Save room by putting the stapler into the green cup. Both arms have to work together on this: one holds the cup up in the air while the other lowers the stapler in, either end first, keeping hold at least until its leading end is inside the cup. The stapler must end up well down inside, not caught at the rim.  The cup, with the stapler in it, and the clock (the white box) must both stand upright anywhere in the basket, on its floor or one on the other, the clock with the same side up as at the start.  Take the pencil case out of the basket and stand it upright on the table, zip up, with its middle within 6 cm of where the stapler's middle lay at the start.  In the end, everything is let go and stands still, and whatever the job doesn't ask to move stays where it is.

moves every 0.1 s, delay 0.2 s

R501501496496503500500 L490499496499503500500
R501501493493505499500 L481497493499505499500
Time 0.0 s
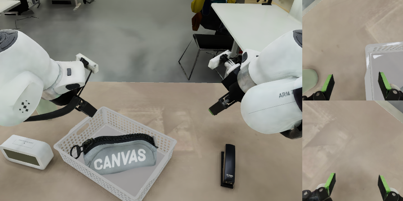C539 R559619385480585549579485560083e607507264 L449622382517587546584511447082e403508262

R501499488487510499500 L464494485498509498500
R502499483482514499500 L456492480497513498500
R503500481478515498500 L448491478496515497500
R502500481478516498500 L448490479496515497500
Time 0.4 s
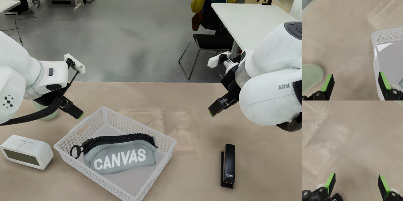C539 R560620381485591538585492552083e606507263 L438621379522588542579510439082e395509256

R502501482478516498500 L448493484499515493500
R501501483478516498500 L447494490502515491500
R501500483477516499500 L455498503507512485500
R501500483477516499500 L466499514510509481500
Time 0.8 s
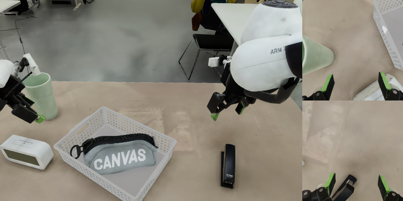C539 R561620372494599508595503530083e605507266 L415618371536587534564503423082e378515244

R501501482478516499500 L480504525513505478500
R501501482478516498500 L485506530514503478500
R501500481478516498500 L491506532515501477500
R501499482478515499500 L491506532514501477500
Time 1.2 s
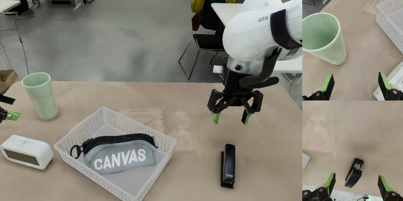C539 R562621364495597476600507504083e602508277 L401618377561568541556500417082e357526243

R501499486482513500500 L492504528513500480500
R500499489486511499500 L492504525511500484500
R499499492491507499500 L495501516507500490500
R499499495495503500500 L497501510504501494500
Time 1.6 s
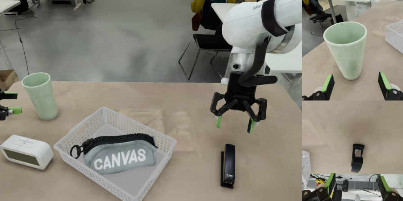C539 R563622357489586451598502481083e601511287 L398620389577537551555500417082e334548249

L500500504
L500500501
hold
hold
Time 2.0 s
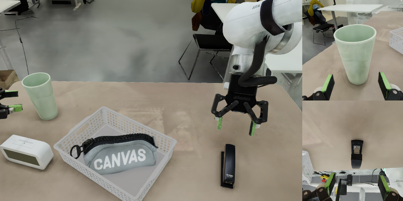C539 R563621355487583446597500476083e601511290 L396621392580528553555500416082e329557251

hold
R498506496496500501474 L510501505
R497512492492500502474 L520503511
R498515493491500502476 L524504515
R499512496493501502485 L520504514
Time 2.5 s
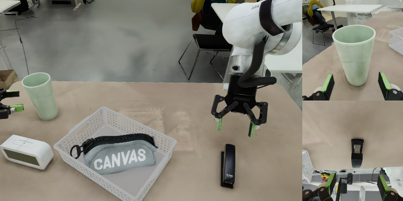C539 R563623353486581443597500476076e601512291 L399621393580528552555500416082e329558253

R499503498497500502494 L508501507
hold
L498500499
hold
